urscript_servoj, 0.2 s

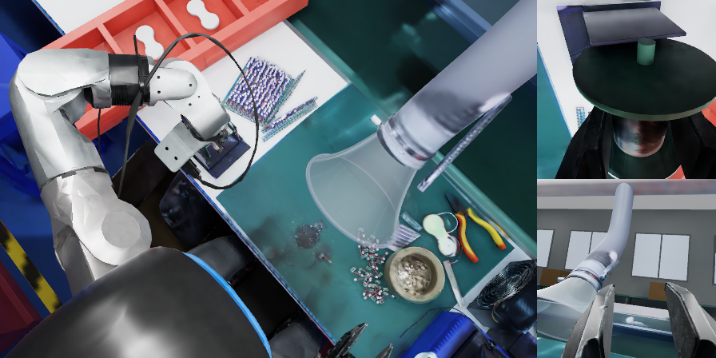R joints 13 -28 28 19 -49 -82 -73, 162 -140 181, 77 20 60, 17 -98 10, 33. L joints -58 89 -68 -16 42 -49 -63, 208 263 85, 11 25 -96, -3 97 25, 35. Camera 105 1 739, 17 19 -97, 74 -67 0
servoj([0.2257, -0.4901, 0.4858, 0.3346, -0.8565, -1.4272, -1.2791]) # right
rq_move(152) # right
servoj([-1.0135, 1.5475, -1.1938, -0.2808, 0.7280, -0.8615, -1.1000]) # left
rq_move(146) # left

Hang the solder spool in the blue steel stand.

rq_move(150) # right
servoj([-1.0112, 1.5442, -1.1916, -0.2815, 0.7456, -0.8596, -1.0995]) # left
rq_move(255) # left
